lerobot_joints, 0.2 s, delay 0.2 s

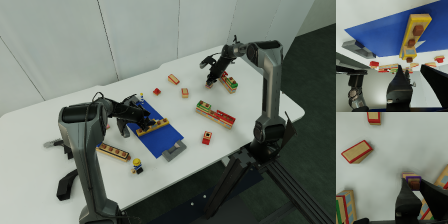R joints -16 124 -82 16 40 -52, 444 -402 40, 24 11 -96, 41 -91 -1, 31. L joints -21 121 -69 -66 45 -60, 340 17 84, -1 -70 -71, 100 -2 0, 49. Camera -179 207 804, 55 -30 -78, -48 -88 0
{"right_j1.pos": -16.3, "right_j2.pos": 124.1, "right_j3.pos": -82.0, "right_j4.pos": 15.6, "right_j5.pos": 39.5, "right_j6.pos": -52.1, "right_grip.pos": 31, "left_j1.pos": -21.1, "left_j2.pos": 121.4, "left_j3.pos": -69.1, "left_j4.pos": -66.0, "left_j5.pos": 45.3, "left_j6.pos": -59.8, "left_grip.pos": 49}

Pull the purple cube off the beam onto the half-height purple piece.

{"right_j1.pos": -16.3, "right_j2.pos": 124.1, "right_j3.pos": -82.0, "right_j4.pos": 15.7, "right_j5.pos": 39.3, "right_j6.pos": -52.2, "right_grip.pos": 50, "left_j1.pos": -19.2, "left_j2.pos": 122.0, "left_j3.pos": -76.9, "left_j4.pos": -47.6, "left_j5.pos": 48.9, "left_j6.pos": -62.0, "left_grip.pos": 58}
